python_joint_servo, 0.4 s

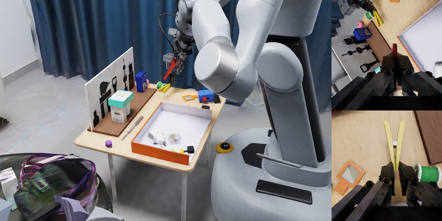R joints -18 43 -54 66 24 -8 -38, 443 -209 51, 10 44 -89, 97 -24 -1, 10. L joints 46 -51 25 -127 55 21 66, 337 3 260, 38 -39 -84, -67 52 -54, 4. Camera -54 1102 756, 32 -80 -51, -93 -36 -1
right.servo_j([-0.322, 0.758, -0.943, 1.158, 0.427, -0.146, -0.666])
right.gripper.move(0.010)
left.servo_j([0.809, -0.897, 0.443, -2.209, 0.968, 0.367, 1.147])
left.gripper.move(0.004)

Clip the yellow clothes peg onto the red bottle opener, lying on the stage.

right.servo_j([-0.260, 0.891, -0.932, 1.041, 0.364, -0.128, -0.765])
right.gripper.move(0.000)
left.gripper.move(0.000)
